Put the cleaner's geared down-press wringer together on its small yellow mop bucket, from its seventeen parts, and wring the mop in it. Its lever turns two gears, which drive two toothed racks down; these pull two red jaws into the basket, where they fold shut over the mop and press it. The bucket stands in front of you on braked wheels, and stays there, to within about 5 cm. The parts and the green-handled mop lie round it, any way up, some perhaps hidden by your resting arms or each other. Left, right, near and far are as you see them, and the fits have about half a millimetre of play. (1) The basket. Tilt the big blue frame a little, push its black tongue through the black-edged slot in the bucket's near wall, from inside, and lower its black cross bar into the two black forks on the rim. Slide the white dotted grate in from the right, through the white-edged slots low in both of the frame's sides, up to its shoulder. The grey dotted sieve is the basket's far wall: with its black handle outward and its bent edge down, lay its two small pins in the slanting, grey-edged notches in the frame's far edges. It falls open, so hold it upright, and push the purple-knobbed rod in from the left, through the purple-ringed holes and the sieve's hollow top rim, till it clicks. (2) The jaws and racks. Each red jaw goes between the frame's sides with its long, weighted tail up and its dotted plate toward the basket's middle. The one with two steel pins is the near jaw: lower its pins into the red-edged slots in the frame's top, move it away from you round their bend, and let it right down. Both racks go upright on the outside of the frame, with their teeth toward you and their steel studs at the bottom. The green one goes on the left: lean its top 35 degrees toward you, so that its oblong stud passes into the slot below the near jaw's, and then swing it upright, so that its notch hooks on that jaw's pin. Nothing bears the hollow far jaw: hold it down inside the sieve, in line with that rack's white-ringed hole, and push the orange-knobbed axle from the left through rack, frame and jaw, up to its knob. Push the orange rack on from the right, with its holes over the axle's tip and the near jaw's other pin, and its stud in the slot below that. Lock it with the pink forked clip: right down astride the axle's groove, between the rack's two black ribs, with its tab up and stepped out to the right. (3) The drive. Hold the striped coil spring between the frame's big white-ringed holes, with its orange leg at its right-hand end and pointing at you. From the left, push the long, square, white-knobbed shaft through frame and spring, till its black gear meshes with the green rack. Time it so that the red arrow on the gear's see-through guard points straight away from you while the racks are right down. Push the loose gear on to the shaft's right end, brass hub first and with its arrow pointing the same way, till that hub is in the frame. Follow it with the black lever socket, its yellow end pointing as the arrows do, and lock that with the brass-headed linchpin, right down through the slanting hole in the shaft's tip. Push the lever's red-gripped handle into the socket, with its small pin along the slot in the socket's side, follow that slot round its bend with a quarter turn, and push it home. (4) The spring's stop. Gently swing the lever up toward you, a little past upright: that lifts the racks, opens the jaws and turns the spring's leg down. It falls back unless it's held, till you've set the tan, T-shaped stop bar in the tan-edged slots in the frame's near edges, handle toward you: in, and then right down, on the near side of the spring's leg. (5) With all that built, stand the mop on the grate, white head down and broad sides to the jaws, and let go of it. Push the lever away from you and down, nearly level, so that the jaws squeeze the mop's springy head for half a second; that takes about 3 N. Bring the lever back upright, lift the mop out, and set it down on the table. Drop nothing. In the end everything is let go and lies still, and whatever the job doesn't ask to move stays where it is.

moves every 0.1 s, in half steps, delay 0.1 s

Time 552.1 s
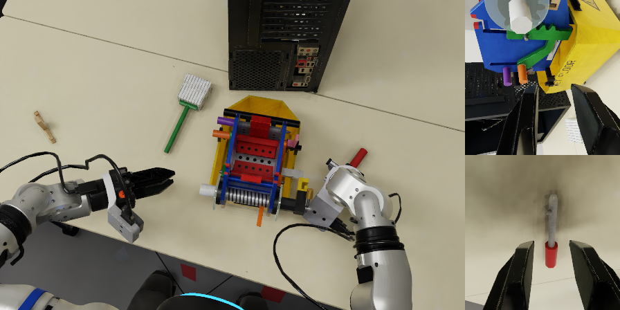C570 R552725318519594529421497562030e551675260 L474697312592526531480596481027e414660268

R501488510
R499486511
R499486511
R499486511
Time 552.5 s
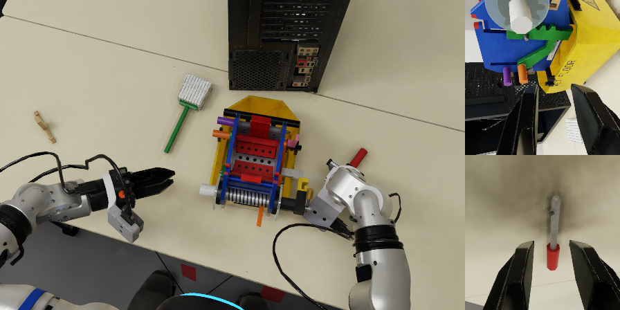C570 R553725318520594529421498562030e551675261 L474697312592525531480596481027e414660268

R500490506
R499496504
R499496502
hold
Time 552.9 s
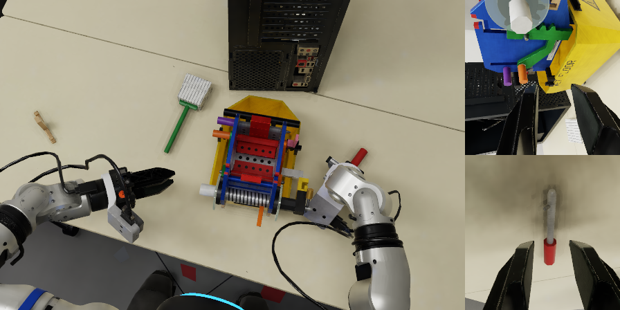C570 R553724319520593530421497561030e551675261 L474697312592525531480596481027e414660268

hold
hold
R501476502508502491500
R501456504514502484500
R499472504511500488500
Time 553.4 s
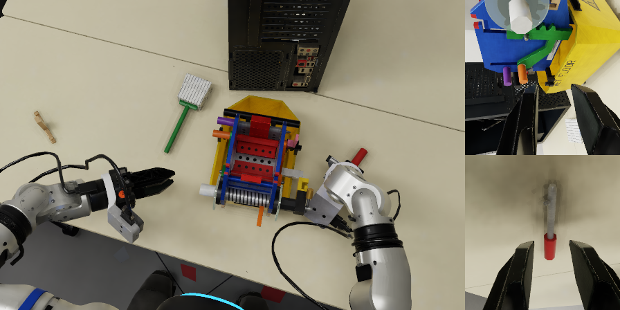C570 R553722319524592532421499561030e551675261 L474697312592525531480596481027e414660268

R500498506507500496500
R505516503
R505520503
R504522501
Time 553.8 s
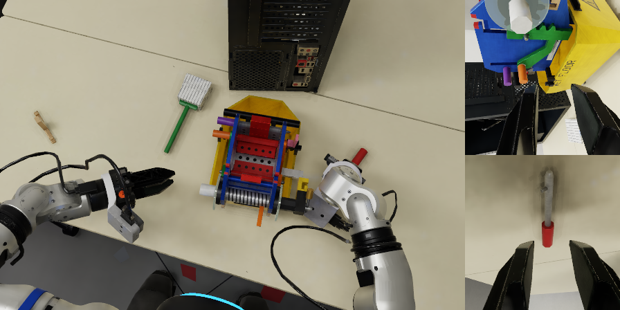C570 R553720320527589536421499561030e552675259 L474697312592525531480596481027e414660268

R506522500
R504520501
R504514499
R503510497
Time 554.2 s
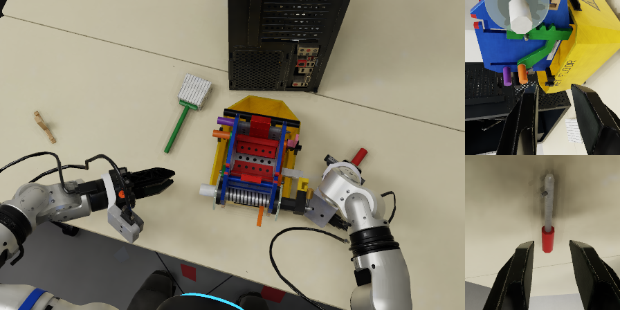C570 R553723321527589537421499561030e551676260 L474697312592525531480596481027e414660268

R503508497
R503506497
R503506497
R501506498
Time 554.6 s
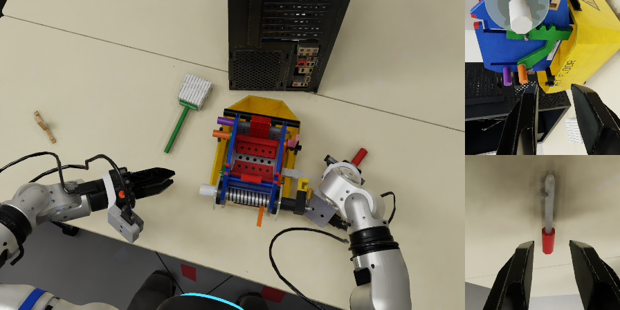C570 R553723321527589536421499561030e551676260 L474697312592525531480596481027e414660268

R501504498
hold
hold
hold
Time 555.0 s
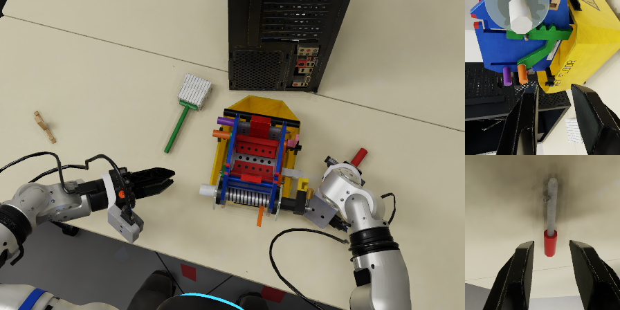C570 R554724320527589536421500562030e551676260 L474697312592525531480596481027e414660268

hold
R504514507
R506526513
R512530513
R513518509
R512514507
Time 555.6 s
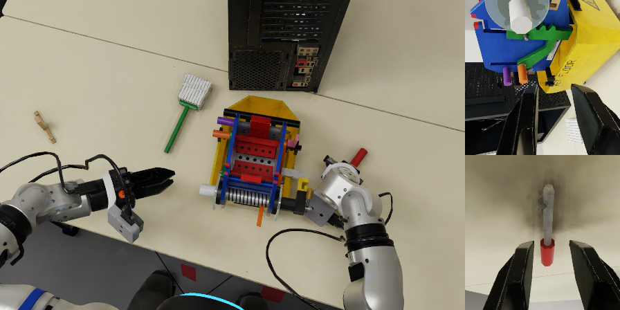C570 R554728322527589536421499561030e549677261 L474697312592525531480596481027e414660268

R510512507
R509514508
R510512507
R507508504
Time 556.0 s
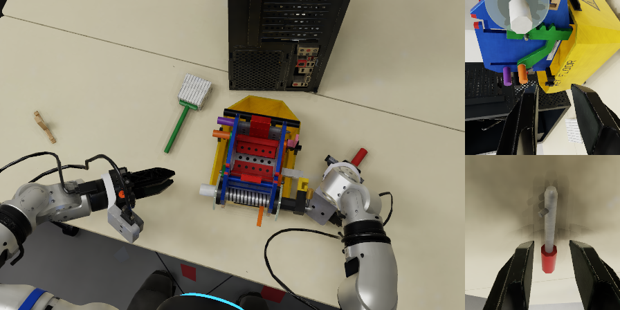C570 R555731323527589536421499562030e547678263 L474697312592525531480596481027e414660268

R507508504501500496500
R508510506
R505508505
R509502502
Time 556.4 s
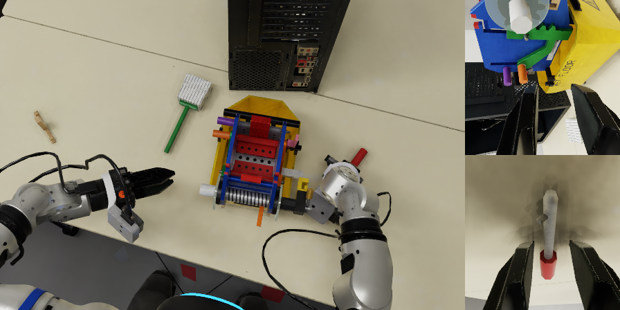C570 R556733324527589536421499561030e546678264 L474697312592525531480596481027e414660268

R504498501
R504498501499500498470
R502498501499498498470
R502498499499498498485
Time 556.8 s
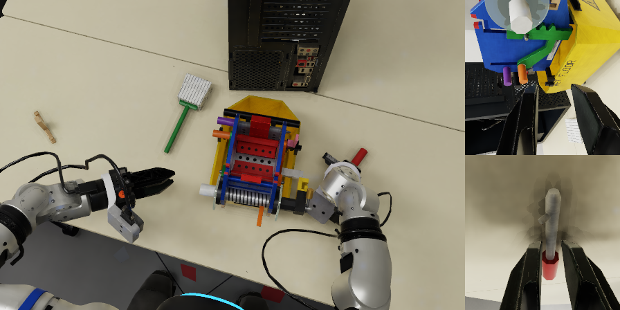C570 R556733324528589536421499562011e545678264 L474697312592525531480596481027e414660268

R500498500500500500494
R500498500500500500494
R502498499500500500494
R502500499
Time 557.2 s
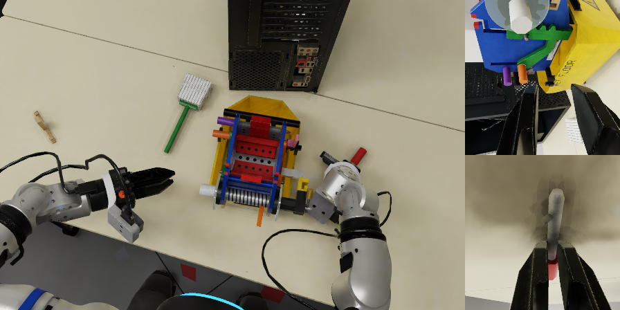C570 R556733324528589537421500561007e546678264 L474697312592525531480596481027e414660268

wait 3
R502470501
R500442500
R501418498510492507494
R501412496518482513494
R502418491525472516494
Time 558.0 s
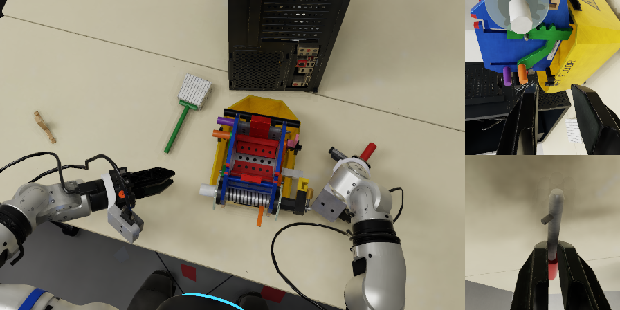C570 R560723324528587539420499560007e550674261 L474697312592525531480596481027e414660268

R491430492526464520494
R487438489524462524494
R487440489520460526494
R486450487513462525494
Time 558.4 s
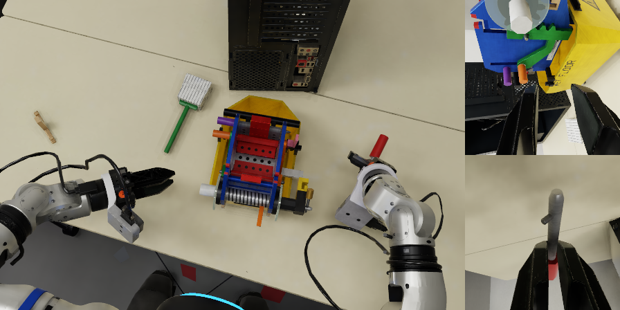C570 R561710321510583555411482543007e559668252 L474697312592525531480596481027e414660268

R488454487511466524494
R490462486506470521494
R492468488505474519494
R492474488503476518494
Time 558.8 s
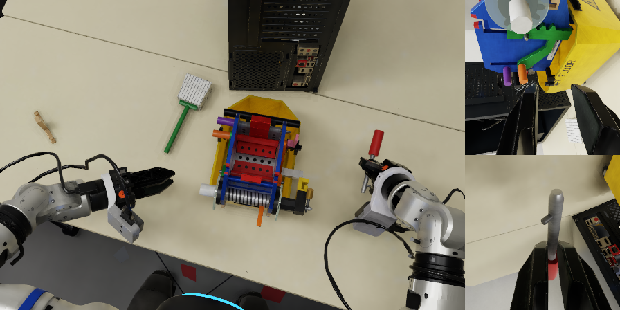C570 R559702320486578561408467521007e560663250 L474697312592525531480596481027e414660268

R492478486499478519494
R487478489497480520494
R481480491496482522494
R459480501493484527494
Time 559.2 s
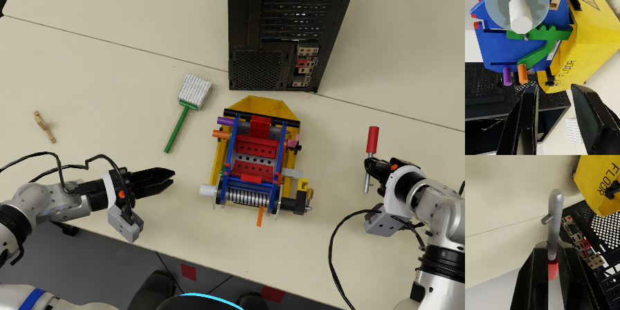C570 R556695318469575559410456507007e558659253 L474697312592525531480596481027e414660268

R443478510490488532494
R455488509490494524494
R458494512487504520494
R447496519483508521494
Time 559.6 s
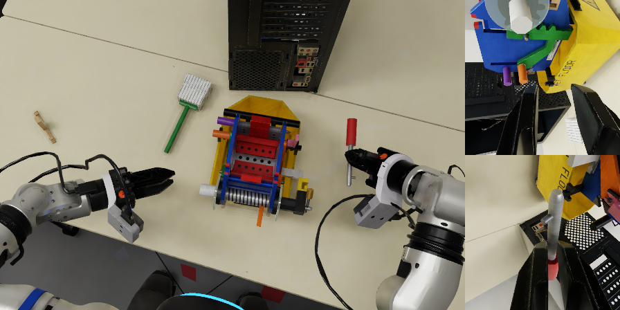C570 R547691320453571553418444503007e553656259 L474697312592525531480596481027e414660268

R436492524486508523494
R450490521488510522494
R461496515488508518494
R470496513494504514494
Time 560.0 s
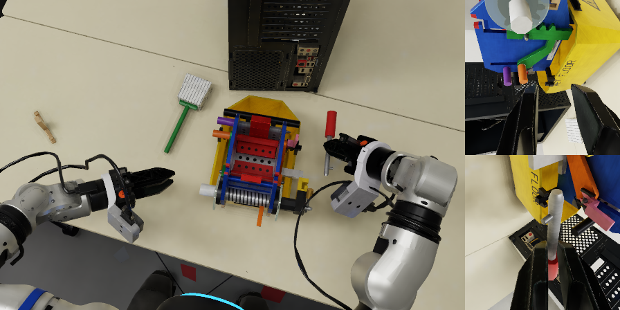C570 R537690324447569549425435511007e546655266 L474697312592525531480596481027e414660268

R479504508492504509493
R483506507491504507493
R479502508491502507493
R487506504495502505493
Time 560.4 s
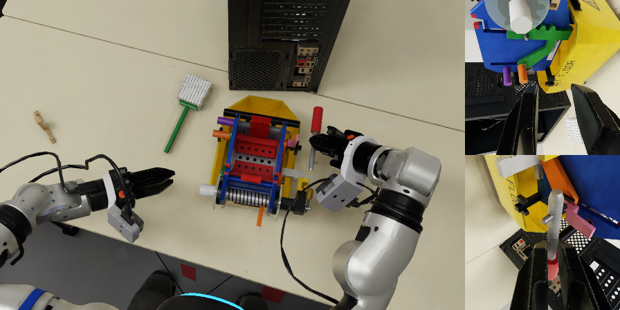C570 R532690326445568548429432515007e540654269 L474697312592525531480596481027e414660268

R487508499497500505493
R489512497
R491514496
R491512496
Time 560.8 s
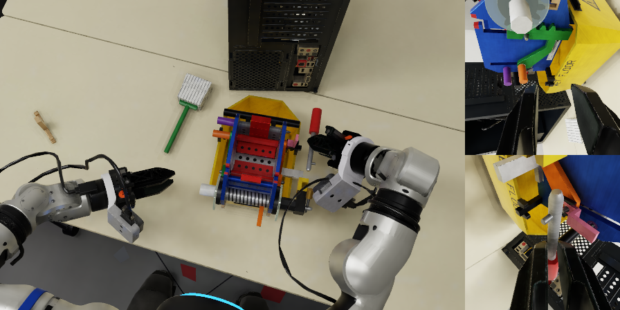C570 R532692326445568548430431518007e540654270 L474697312592525531480596481027e414660268

R491508496
R491510496
R493512496499496502493
R493510496
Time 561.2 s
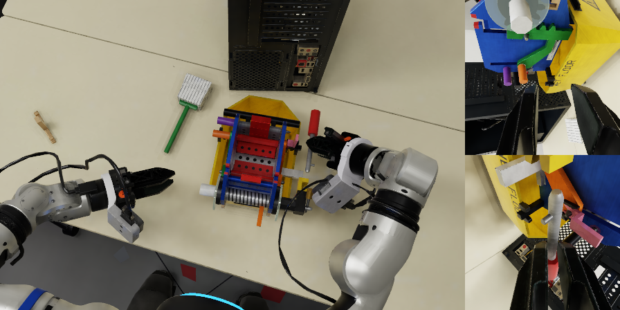C570 R531693325444568547430431518007e540655270 L474697312592525531480596481027e414660268

R493504498e515508494
Re513506494
R494500502
R492500500
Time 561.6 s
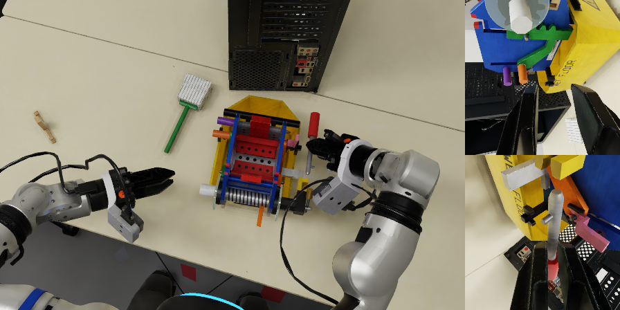C570 R531694325444569546430431517007e541656269 L474697312592525531480596481027e414660268

R494502500
R496502499
hold
hold
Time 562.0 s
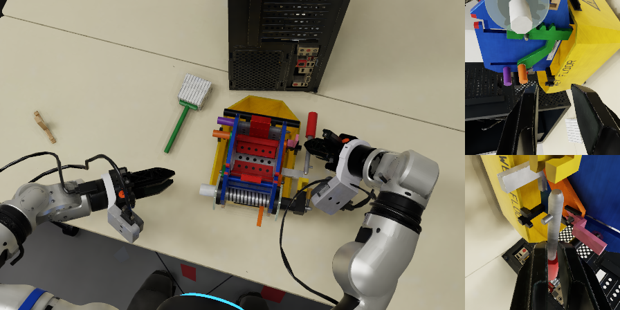C570 R531694325443568546431430517007e541656269 L474697312592525531480596481027e414660268

hold
hold
R501480510512502507493
R500460521524502512493
R500442529536502517493
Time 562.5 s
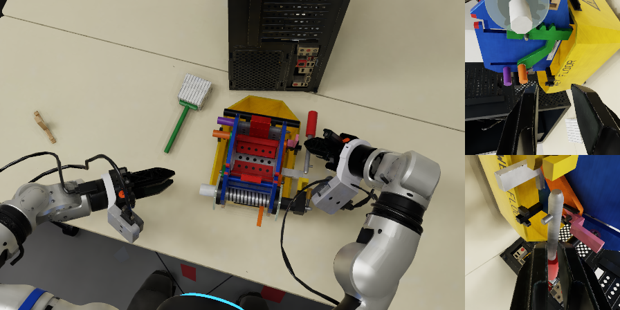C570 R531692326442565548432428515007e543657268 L474697312592525531480596481027e414660268

R499430532541502520493
R500416529545504520494e548520464
R501404527547506520494e540516466
R506388521549508519494
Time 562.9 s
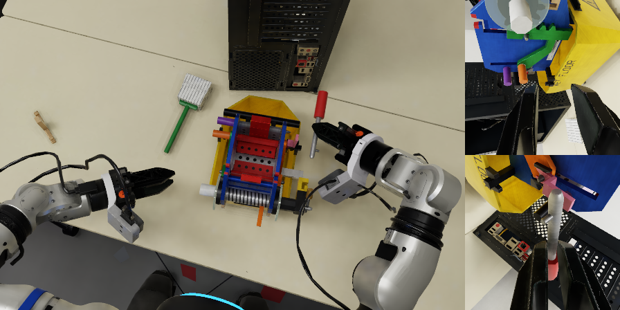C570 R533683330438548563440420501007e549659264 L474697312592525531480596481027e414660268

R509384516549508519494
R516382506547510520493
R524376497545512520493
R528368488545514520493
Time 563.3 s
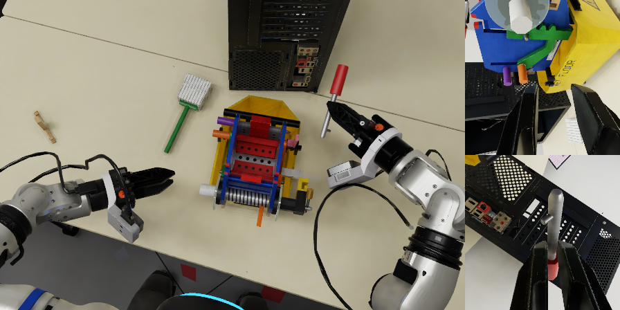C570 R537666332440524576447417483007e555661258 L474697312592525531480596481027e414660268

R532366482547514520493
R510432491525506507493
R490500501501500496493
R477552507482494488493
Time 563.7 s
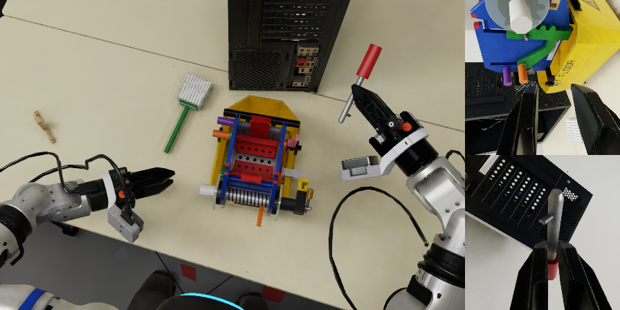C570 R541650331444505583450418471007e558661254 L474697312592525531480596481027e414660268

R471574508477494484493
R477570508477494484493
R478566504478494481493
R478574502474492480493
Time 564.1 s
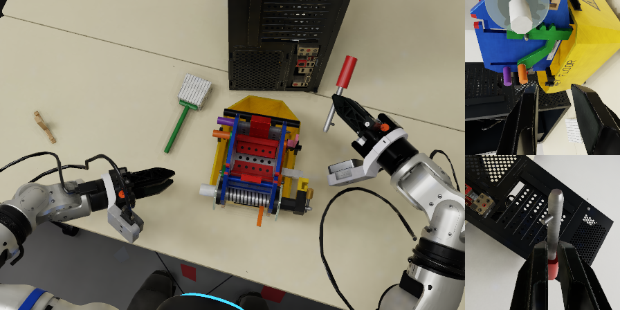C570 R536662332442520579445419480007e557662255 L474697312592525531480596481027e414660268

R484562501479494483493
R484562496477490484493
R485570490472488481493
R489552491478492488493
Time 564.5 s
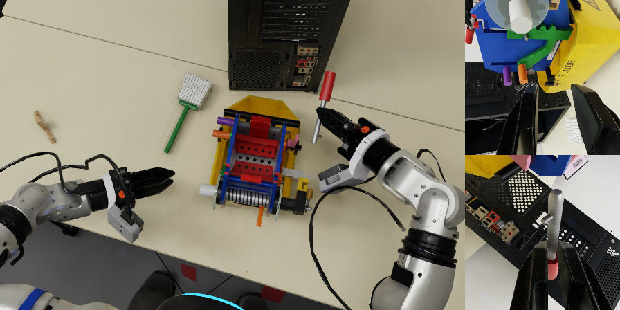C570 R532674332440538571437423488007e555662258 L474697312592525531480596481027e414660268

R497548488474496489493
R496546487468496490493
R499538490475498493493
R505534488474502495493
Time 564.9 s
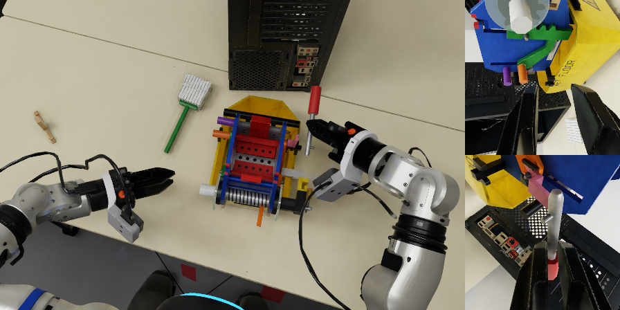C570 R530682330440552561433426498007e551660262 L474697312592525531480596481027e414660268

R505530488472504497493
R506526490474504497493
R510524491479504498493
R510524491480504495493
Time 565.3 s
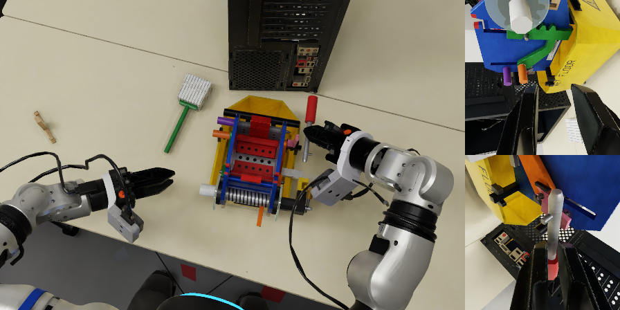C570 R530686328441561553432427508007e546656266 L474697312592525531480596481027e414660268

R509528489480504495493
R510520491484502496493
R509516493491502496493
R505514495
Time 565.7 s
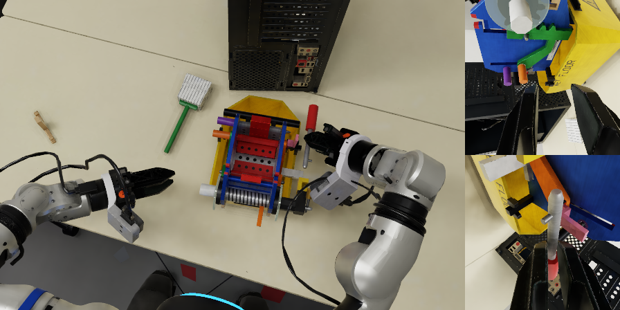C570 R530690326443566549432429516007e542655269 L474697312592525531480596481027e414660268

R502516493
R500516494
R500512494
R497502497
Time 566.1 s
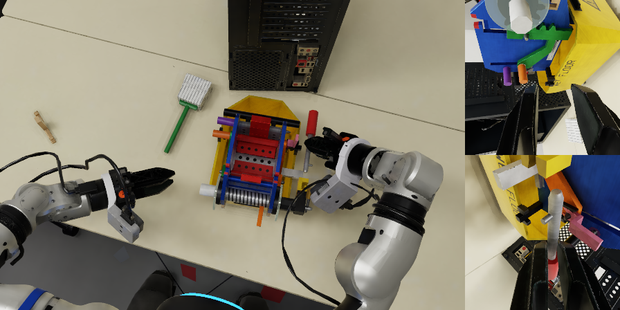C570 R531693325444568547431430518007e543656268 L474697312592525531480596481027e414660268

R495500497
R493500498
R490494501e512506492
R488486503505498505494e500496500
